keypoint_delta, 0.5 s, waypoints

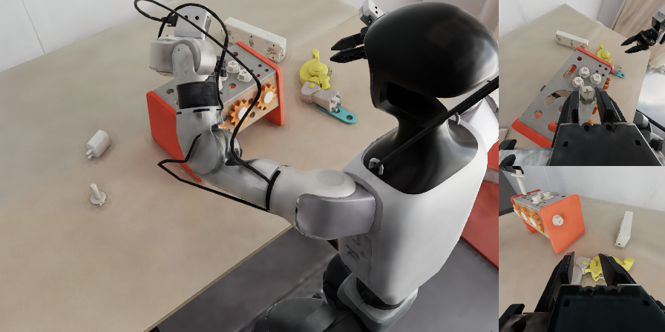R 190 651 841, -91 40 7, 11 8 99, 38. L -64 560 690, 33 62 71, 94 -14 -32, 23. Camera 780, 0 78 62, 100 0 0

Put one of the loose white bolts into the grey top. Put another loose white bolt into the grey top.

R500500500499499496500500504 L500510498484503506514498496
